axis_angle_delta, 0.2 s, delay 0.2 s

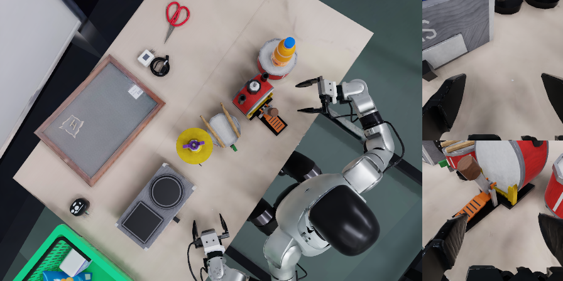R 254 -234 81, 56 74 -38, 76 -64 -11, 82. L 151 260 54, 76 -41 -51, -44 -89 5, 82. Camera 257 149 1194, 7 -6 -100, -66 -75 0

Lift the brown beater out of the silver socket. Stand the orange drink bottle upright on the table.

right position: 3.1 -1.3 3.3; rotation: 0.15 -0.49 -0.86 14.7
left position: 1.4 -4.4 1.2; rotation: 0.17 -0.41 -0.90 7.6; gripper: 4.7
